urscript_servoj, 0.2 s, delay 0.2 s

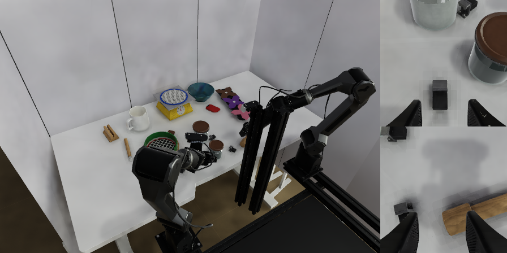R joints 54 67 -31 -31 36 71, 198 -145 86, 49 19 -85, 12 -98 -15, 36. L joints -55 73 -21 -74 -12 63, 200 87 64, 53 -48 -70, -65 -76 3, 35. Camera -393 497 848, 64 -40 -66, -53 -85 0
servoj([0.9385, 1.1709, -0.5469, -0.5399, 0.6275, 1.2476]) # right
rq_move(163) # right
servoj([-0.9618, 1.2701, -0.3612, -1.2849, -0.2081, 1.1056]) # left
rq_move(167) # left

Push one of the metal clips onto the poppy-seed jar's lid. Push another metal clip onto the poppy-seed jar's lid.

servoj([1.0560, 1.2892, -0.6047, -0.5533, 0.6650, 1.2140]) # right
rq_move(164) # right
servoj([-0.9781, 1.2738, -0.3400, -1.3308, -0.2330, 1.1518]) # left
rq_move(169) # left
